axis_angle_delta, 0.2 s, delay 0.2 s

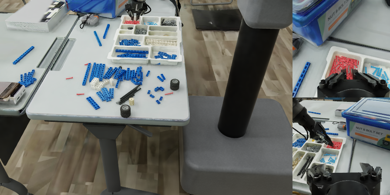R 290 -334 122, 78 19 -60, 23 -97 -1, 88. L 459 -247 29, 15 -56 -82, -97 -26 0, 12. Camera 326 934 568, 5 -77 -64, -100 -7 0

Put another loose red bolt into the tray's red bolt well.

left position: 0.5 1.2 1.3; rotation: 0.40 -0.09 -0.91 3.7; gripper: 1.2
